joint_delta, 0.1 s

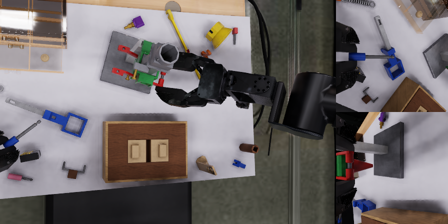R joints 59 -137 -36 -121 95 -3 -4, 405 -14 150, 19 69 -70, -97 26 -1, 50. L joints 9 133 -50 -130 75 -19 -20, 248 330 121, 23 -53 -82, -77 -61 18, 15. Camera 292 202 876, 4 -30 -95, -1 -95 30

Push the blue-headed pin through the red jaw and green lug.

R500500500500500500500457 L499497521476540515509485
